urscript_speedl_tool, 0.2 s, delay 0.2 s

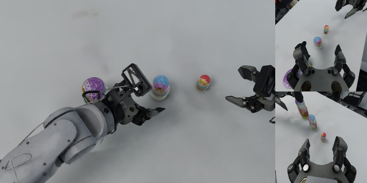R 252 859 270, -83 37 41, 44 0 90, 79. L 31 833 237, 70 50 51, 59 0 -81, 89. Camera 1005, 0 96 28, 100 0 0

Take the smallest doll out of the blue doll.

halt
